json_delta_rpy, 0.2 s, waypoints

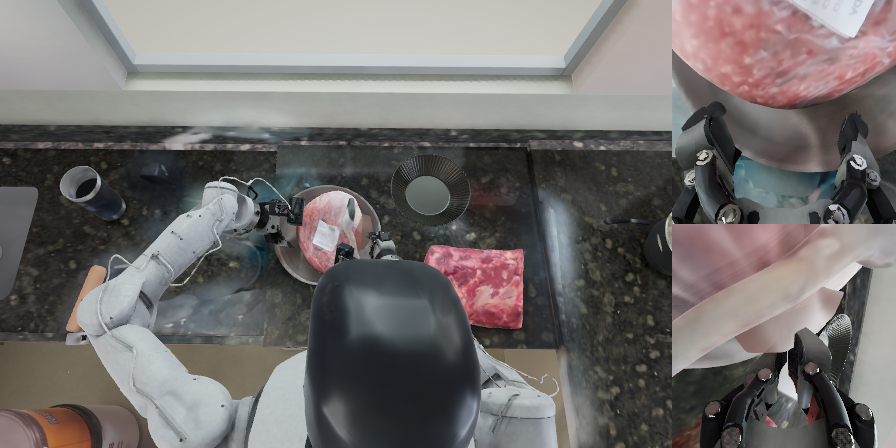R 441 -62 77, 75 18 -63, 65 -12 75, 0. L 468 162 61, 10 -60 -79, -99 5 -15, 94. Camera 68 30 1164, 35 1 -94, 1 -100 -1

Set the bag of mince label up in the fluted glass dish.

{"right": {"position": {"x": 0.0, "y": 4.0, "z": -14.0}, "rotation": {"roll": -0.1, "pitch": 0.2, "yaw": 0.1}}, "left": {"position": {"x": 0.0, "y": -4.0, "z": -18.0}, "rotation": {"roll": 0.0, "pitch": -0.3, "yaw": 0.3}, "grip": 0.77}}
